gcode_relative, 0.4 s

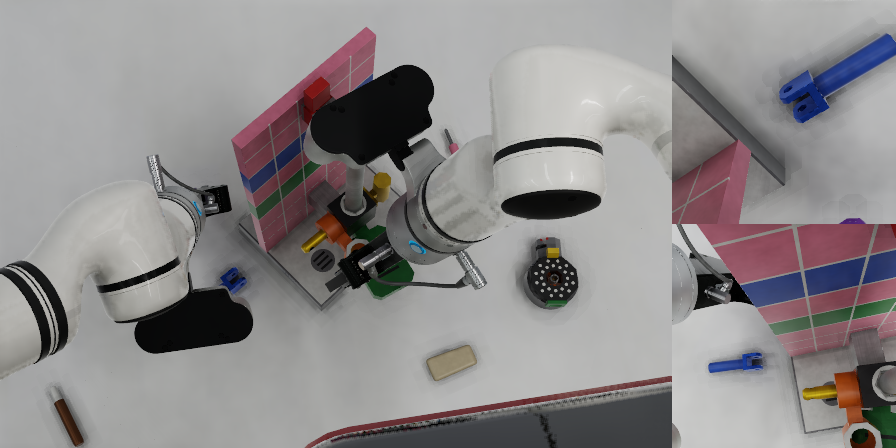R 321 -11 134, 15 23 -96, 44 -89 -14, 36. L 449 154 46, 51 -2 -86, -1 100 -3, 22. Camera 100 55 831, 35 -6 -93, -16 -99 0

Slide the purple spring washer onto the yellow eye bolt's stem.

T1 G91 G1 X-9.3 Y-1.3 Z-1.8 A4.0 B5.1 C-2.8 S37.3
T2 G91 G1 X-6.5 Y-1.2 Z14.0 A-6.6 B-1.8 C5.4 S0.0
